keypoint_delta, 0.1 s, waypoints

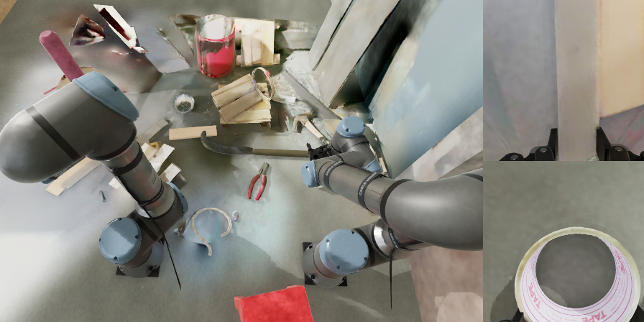R 343 997 499, 0 100 -1, -30 1 95, 84. L -537 1002 572, -7 100 6, -77 -9 64, 38. Camera 1019, 2 87 48, 100 -2 0

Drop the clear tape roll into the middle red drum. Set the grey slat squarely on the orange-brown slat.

R500499500489500539512499463 L500500500530503476471496525
